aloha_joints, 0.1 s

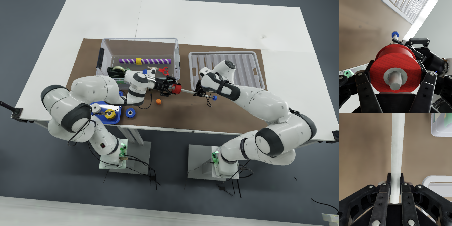R joints 27 -22 -2 -150 30 135 -90, 363 -151 134, -4 40 -92, 99 12 1, 17. L joints -52 -15 9 -146 -101 140 7, 354 -24 193, 7 -91 -41, 53 -31 79, 69. Camera -240 -4 1171, 39 2 -92, 7 -100 1
[-0.909, -0.262, 0.149, -2.555, -1.756, 2.437, 0.130, 0.79, 0.480, -0.380, -0.039, -2.617, 0.526, 2.353, -1.575, 0.19]

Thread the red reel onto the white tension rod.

[-0.907, -0.261, 0.149, -2.553, -1.750, 2.434, 0.118, 1.00, 0.478, -0.380, -0.038, -2.617, 0.525, 2.350, -1.575, 0.00]
